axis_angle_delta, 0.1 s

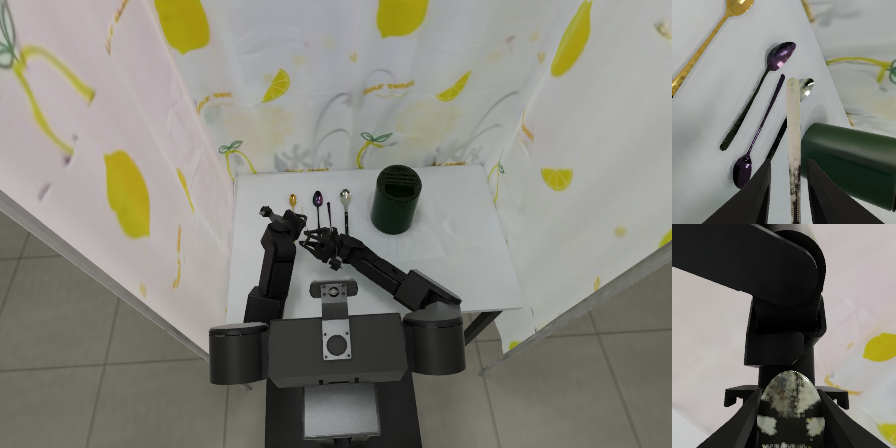R 393 80 186, 9 88 46, 41 -45 79, 36. L 483 91 143, 65 -45 -61, 40 -48 78, 24. Camera -198 -1 1287, 50 -1 -87, -5 -100 -2

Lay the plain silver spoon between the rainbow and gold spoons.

right position: 0.0 0.0 0.0; gripper: 0.0
left position: 0.4 0.0 0.1; rotation: 0.34 0.42 -0.84 0.1; gripper: 2.6
